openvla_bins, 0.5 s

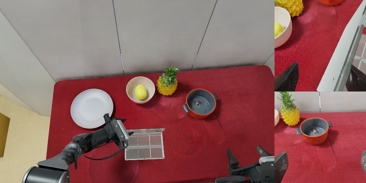R 375 207 736, -7 -58 81, 100 -9 2, 100. L -44 156 921, 70 -14 70, 50 80 -33, 59. Camera 1024, -2 -45 -89

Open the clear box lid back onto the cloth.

128 128 128 128 128 128 255 129 126 131 119 130 120 152
